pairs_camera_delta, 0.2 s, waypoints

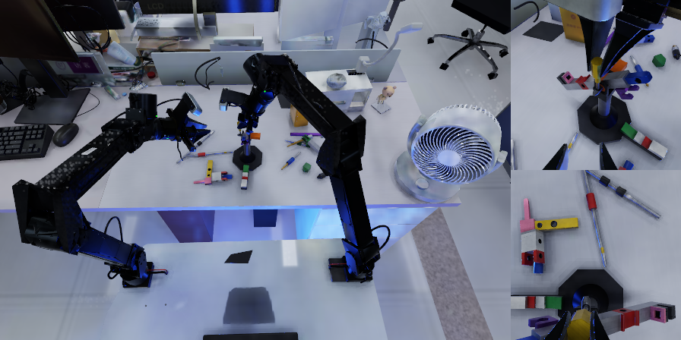R -46 -140 871, -48 44 76, 10 -83 54, 13. L -146 -117 819, 75 -10 65, 51 72 -48, 20. Camera 835, -1 -54 -84

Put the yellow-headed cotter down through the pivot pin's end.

R: position x=+0 y=+2 z=+4 rotation rx=+0.0 ry=+0.1 rz=+0.0 grip=-13 | L: position x=+0 y=+0 z=+0 rotation rx=-0.1 ry=-0.1 rz=+0.1 grip=+1
